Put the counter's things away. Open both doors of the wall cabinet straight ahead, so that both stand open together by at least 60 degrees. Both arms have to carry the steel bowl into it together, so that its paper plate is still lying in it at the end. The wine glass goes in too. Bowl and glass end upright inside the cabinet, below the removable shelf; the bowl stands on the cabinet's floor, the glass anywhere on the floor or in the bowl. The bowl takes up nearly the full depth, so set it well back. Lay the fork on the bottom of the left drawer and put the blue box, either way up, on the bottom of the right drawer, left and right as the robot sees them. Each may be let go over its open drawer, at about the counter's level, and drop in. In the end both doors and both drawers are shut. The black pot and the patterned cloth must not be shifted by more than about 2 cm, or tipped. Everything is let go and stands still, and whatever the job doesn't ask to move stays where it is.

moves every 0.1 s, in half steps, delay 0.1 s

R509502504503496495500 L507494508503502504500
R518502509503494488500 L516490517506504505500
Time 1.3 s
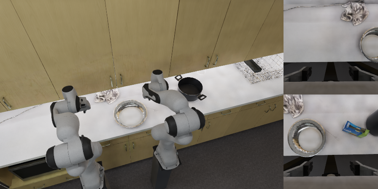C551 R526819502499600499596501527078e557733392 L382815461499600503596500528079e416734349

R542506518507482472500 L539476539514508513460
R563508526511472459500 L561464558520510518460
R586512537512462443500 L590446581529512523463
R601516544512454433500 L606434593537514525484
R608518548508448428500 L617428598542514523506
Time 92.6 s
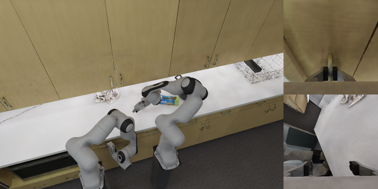C551 R489867507428556459523574563076e592759472 L422922453430504571501600496008e462803440

R631476619579498525500 L492502525495498497493
R636480619577496515500 L492502525495498497493
R639480622576496508500 L492502525495498497493
R644484625572496499500 L492502525495498497493
R647486624566494492500 L492502525495498497493
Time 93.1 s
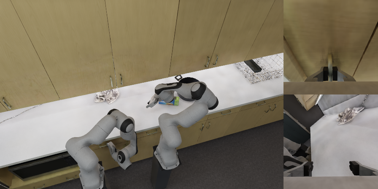C551 R517866524426565482516543589076e604759457 L422922453430504571501600496008e462803440

R653494620561494485500 L492502525495498497493
R659502617555492478500 L492502525495498497493
R663512608547490472500 L492502525495498497493
R663518603541488466500 L492502525495498497493
R645518590532488466500 L492502525495498497493
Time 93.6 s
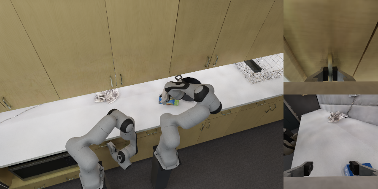C551 R547868541436577499515514598076e607759452 L422922453430504571501600496008e462803440

R626518580526488468500 L492502525495498497493
R589512565518488476500 L492502525495498497493
R559506553515490483500 L492502525495498497493
R532500540510492489500 L492502525495498497493
R517498530508494493500e487498518 L492502525495498497493
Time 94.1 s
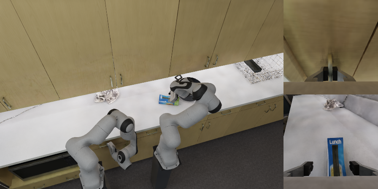C551 R564871549448585504513504599076e606758453 L422922453430504571501600496008e462803440

R508496524506494496500 L492502525495498497493
R505496522508494497500 L492502525495498497493
R505494522507496499500 L492502525495498497493
R505494522507496499500 L492502525495498497493
R504496520 L492502525495498497493
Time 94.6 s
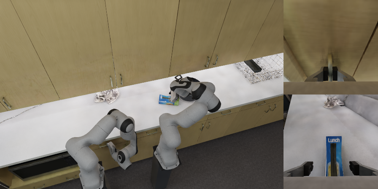C551 R565871550449586504511502599076e605757454 L422922453430504571501600496008e462803440

R502498514 L492502525495498497493
R498500508 L492502525495498497493
R498500504 L492502525495498497493
L492502525495498497493
L492502525495498497493
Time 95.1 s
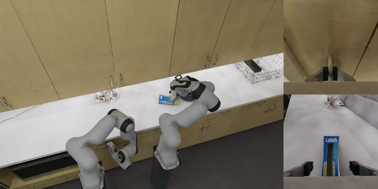C551 R565871552450587505510500600076e604758455 L422922453430504571501600496008e462803440

L492502525495498497493
R499508502499500502500 L498500513496498498540
R502514505500496500500 L502500501500500500540
R499524506 L501500498500500500540
R498530508499496502500 L506502492501500498522
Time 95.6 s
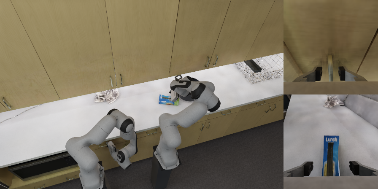C551 R566871552450587505509500600076e604758456 L421922454430503572500600496043e462803440

R497536507 L510502489499500497506
R495540506 L510502489499500497505
R497542507 L520504481
R497542507 L530504470500502496500
R498540508 L557506454501508494500
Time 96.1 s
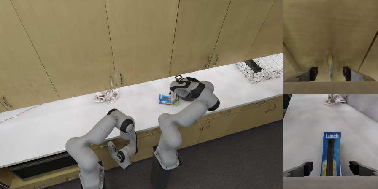C551 R566877552450586503508502600076e604760459 L422922454430503572500600495054e462803439

R498536508 L581506443502514492500
R498526508 L613508450509532491487
R496518509 L636508461514548489487
R496510509 L656510484519568487492
R498508508 L666514502522580486509
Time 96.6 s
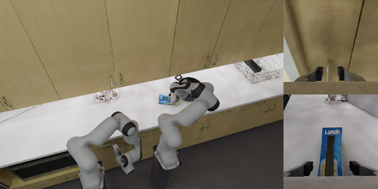C551 R566881552449586503508502600076e606763461 L438924449443505582503600496035e469805432

R499508506 L664512519524586487500
R499508506 L656510531526588488500
R497508505 L650506543524588492500e548536405
R498506504 L648504547523588493500
R499504502 L649498550521590499500
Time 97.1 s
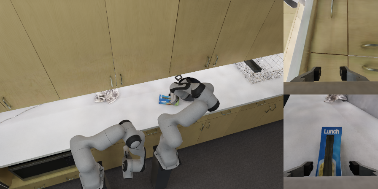C551 R566882553449586503507500600076e606764461 L468925454496496600507600504039e479809416

L653494547521590503500
L653490551518588513500
R501496498 L652490553519584520500
R501496498 L636492554518572527500
R501496498 L620496555518562531500
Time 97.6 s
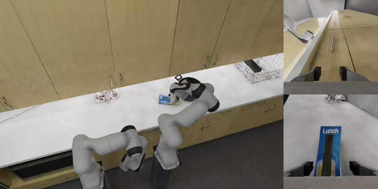C551 R565882553449586504508500600076e607765461 L496923466551486585506599512039e484812405

R501496498 L593502547514544527500
R501496498 L574506540509530522500
R501496498 L556510531504518515500
R501496498 L550514526500510509500e503518479
R501496498 L542512523499504506500e504520478
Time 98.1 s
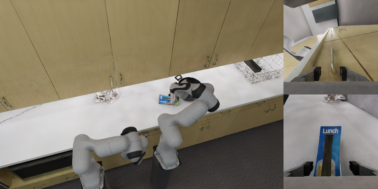C551 R565882553449586504508501600076e607765461 L512921477572489568495598521039e484813402

R501496498 L539512521
R501496498 L534510516
R501496498 L528508516
R501496498 L519508511
L511508505e502514486
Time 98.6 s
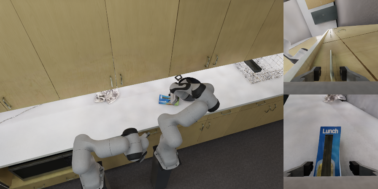C551 R565882553449586504508500600076e607765461 L518921481573490567493597522039e485815401

L506510501e502514486
R500500496 L504510497
R498500495 L502510496
R498500495 L502508496
R498500495 L501504498
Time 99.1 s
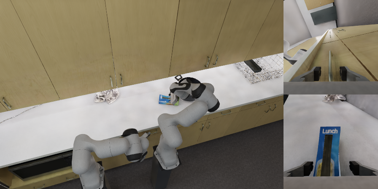C551 R566882553449586504508500600076e607765461 L519922481574491567492597522039e485816400

R497500496
hold
hold
hold
hold
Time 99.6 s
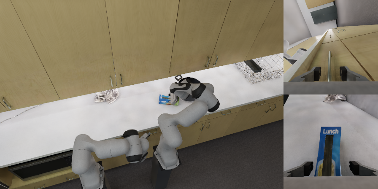C551 R565882553449586504508500600076e607765461 L519922481573491568493598520039e485816399

hold
hold
hold
R500500500500500500491 L500500500500500500491
R500500500500500500491 L500500500500500500491
R500500500500500500483 L500500500500500500483
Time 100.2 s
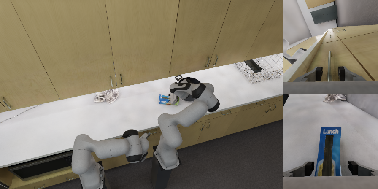C551 R565882553449586504508500600061e607765461 L519922481573491568493598520024e485816399

R500500500500500500483 L500500500500500500485
R500500500500500500483 L500500500500500500491
R500502500500500500483 L496498498500500500492
R502502501500500500491 L496498498500500500495
R502500501500500500491 L496498498500500500495
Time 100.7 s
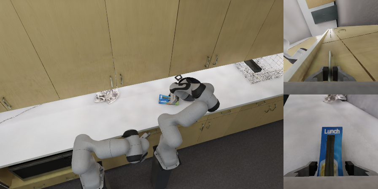C551 R565882553449586503508501600059e607765461 L519922481573490568494598520009e485816399

R502500501500500500491 L496498498500500500495
L496498498
L496498498
L496498498
L496498498
L496498498
L496498498
L496498498
R500488500504500502490 L503496484
R498474499507500503490 L508496469
R492448489510498507490 L518496431
R484430477514496511490 L529496394
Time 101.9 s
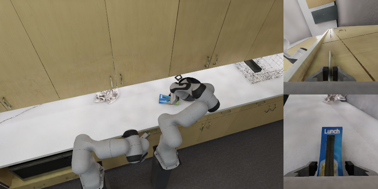C551 R566880553449586505508500600059e607764459 L519922481573490568494598520009e485816398

R473426445513490515490 L539496359
R466430415510486516490 L546496336
R456444370501478516490 L547498334502504505492
R448458340496472513490 L543498341501504507492
R447474319490468511490 L533498376501504507492
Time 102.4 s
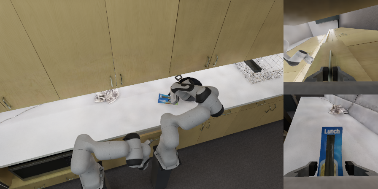C551 R560868539441580503501496600059e609759444 L526922459572489568496598519009e487813389

R448486313487466509490 L521498410502502505492
R453498316484466506490 L509498449504500506492
R456508324483464503490 L501498476504498506492
R466512350487468500490 L497498492504498506492
R474516374489472499490 L495498496504498506492
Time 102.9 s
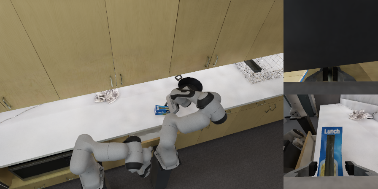C551 R552868509438577484483507598059e607752429 L529922448574490567496598519009e487811383

R482518400492478498490 L495498496504498506492
R487518416495480497490 L495498496504498506492
R489520426498484499490 L495498496
R489522430497486501490 L495498496
R491528436501488503490 L495498496
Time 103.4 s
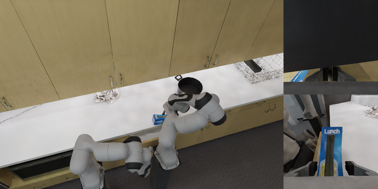C551 R548872488441575471472515595059e603748425 L529922448574490567496598519009e487811383

R492534438503490504490 L495498496
R492540452508492502490 L495498496
R491546464514496502490 L495498496
R490548480518498500490 L495498496
R490548489518498500490 L495498496
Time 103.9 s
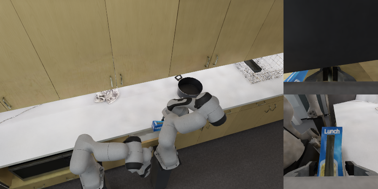C551 R547878479441574469469515594059e603748425 L529922448574490567495598520009e487811383

R490544497517496497490 L495498496
R492542503515496496490 L495498496
R493538505512496497490 L495498496
R495532506512496497490e517520533 L495498496
R495522506510496498490e515518520 L495498496
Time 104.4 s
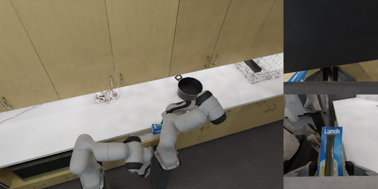C551 R546885476442577473470510595059e605750429 L529922448574490567494598520009e487811383

R494514508509498500490 L495498496
R492508512508500502490 L495498496
R489506513505502503490 L495498496
R489504514505502503490 L495498496
R489504514505502503490 L495498496
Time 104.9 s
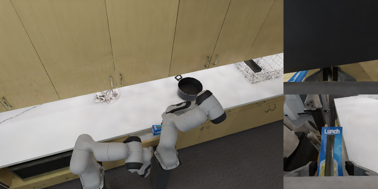C551 R547887476443578474469509594059e606751431 L529922448574490567494598521009e487811383

R489504513 L495498496
R492502507 L495498496
R496502505 L495498496
L495498496
L495498496
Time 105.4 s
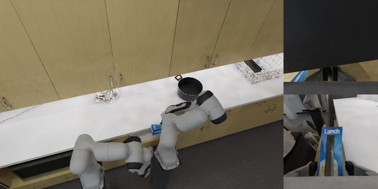C551 R545887477442578476469507595059e607752431 L529922448574490567494598521009e487811383

R504500502 L495498496
R504500502 L495498496
R504500502 L495498496
L495498496
L495498496
L495498496
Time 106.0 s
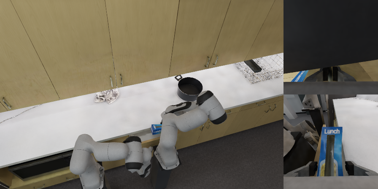C551 R545887477442578476469506595059e607752431 L529922448574490567494598521009e487811383

L495498496
R501500498500500500520 L498496495
R501500498500500500520 L500496496500500500492
R499492502497498501517 L500496496
R499482506496498503500 L500496496
R499454521493494505500 L500496496
R500428533488492507500 L500496496
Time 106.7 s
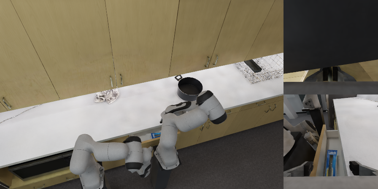C551 R545886478443578475468507595076e607752431 L529922448574490567494598521009e487811383

R507396559489494510500 L496496509
R515374578491498514500e499498424 L491496522
R523364591497502516500e508508419 L479496557
R526358597502508519500 L469496592499498502492
R525372586507510519500 L459496627
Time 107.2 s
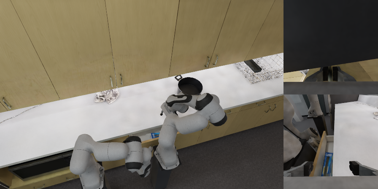C551 R546869490443576469464510593076e605749424 L529922449574490567494598521009e487811384

R523384571508510520500 L451496652
R515412547506508516500 L449496655
R508434529504506515500 L452496646
R504458511500504513500 L462496615
R500472500499502511500 L472496586
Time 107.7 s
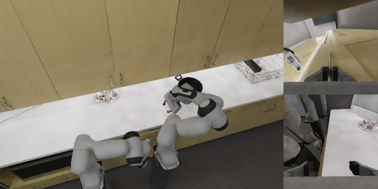C551 R550853503438574476468504595076e607752417 L523922469574492567492598520009e486813393

R499480493497502510500 L479496563
R497482492498502508500 L483496549
R498484490498502508500 L484496548
R500484491498502508500 L482496551e497518505
R500486491499502506500 L481496553e497520505
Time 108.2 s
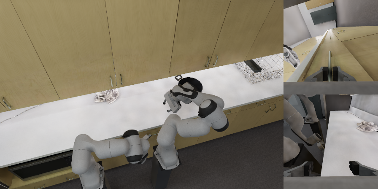C551 R550852504436573476468503595076e607752416 L520922477573492567492597521009e485815397

R501490494 L480496555
R499496497 L484496548
R497500496 L486496538
R496504498 L488496530
R497504496 L490496526
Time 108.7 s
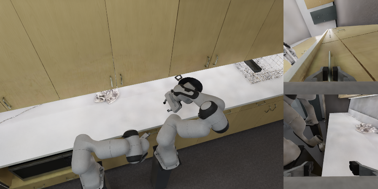C551 R551850503434571477470503595076e607753413 L519922481573492568492597521009e485816398

R498504499 L490496526
L490496526
L490496526
L490496526
L490496526
L490496526
L490496526
L495496511499500497540
L499496497500500500540
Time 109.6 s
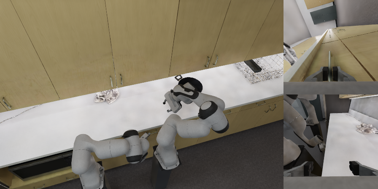C551 R550850503434571476469502595076e607753413 L519922481573492568492597521011e485816398

L499496497500500500540
L506494496501502498522
L511492496501502498505
L512492497
L504492491499500497500
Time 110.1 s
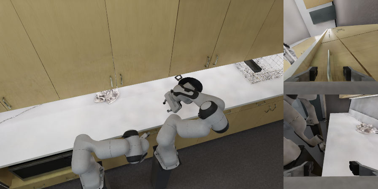C551 R550850503434571476469503595076e607753413 L517923481573493568491597521054e485816398

L495494482499498497500
L476498457495494496500
L460502432493490497500
L459502414491492496500
L466498404489496495500
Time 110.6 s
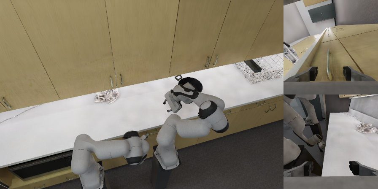C551 R551850503434572477469503595076e607752414 L513924475570494571490598519054e486816395

L479492423491498496524
L489486444492500494524
L498484472495500493514
L503482490497500492500
L504484500497498492500
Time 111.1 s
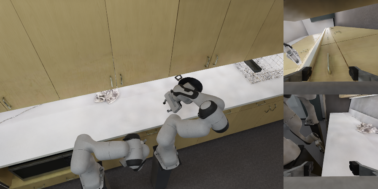C551 R550850503434571476469503595076e607753414 L509925463570497572488598516079e487813390

L504486500497500492500
L504490500497500492500
L504490500497500492500
L504492500496500494500
L504494500
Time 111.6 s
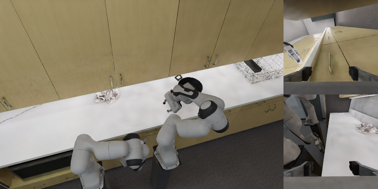C551 R550850503434571476469503595076e607753414 L509924463569496572490598515079e487812390

L503496499
hold
hold
hold
hold
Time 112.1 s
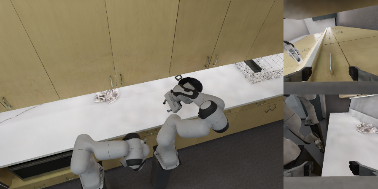C551 R550850503434571476469503595076e607753414 L509923463569496572492599514079e487811390

hold
hold
hold
hold
hold
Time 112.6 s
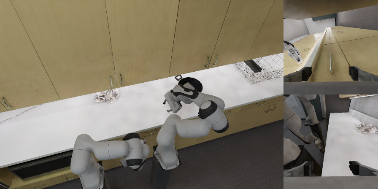C551 R550850503434571476469503595076e607753414 L509923463569496572492599514079e487811390

hold
hold
hold
hold
hold
